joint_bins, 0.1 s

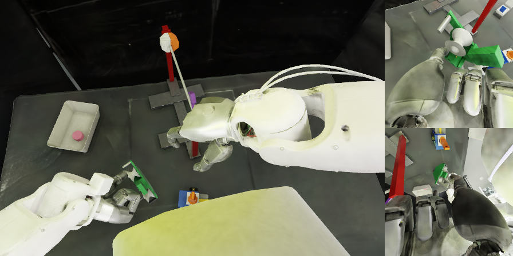R joints 140 -38 -43 123 -59 2 -9, 342 8 293, -11 23 -97, -86 -51 -2, 52, tips -55 -65 201, -52 -127 200, -27 -77 97, -7 -79 92, 11 -86 82. L joints 61 -70 1 109 82 -47 -19, 359 156 84, 63 -68 -36, -74 -40 -54, 45, tips -52 67 197, -53 124 198, -27 78 98, -6 80 93, 13 86 84. Camera 171 32 800, 41 -7 -91, -17 -99 0

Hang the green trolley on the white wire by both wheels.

127 132 128 129 124 126 125 146 128 128 128 128 128 128 128 128 128 128 128 128 128 128 128 128 129 129 127 133 127 128 0 128 128 128 128 128 128 128 128 128 128 128 128 128 128 128
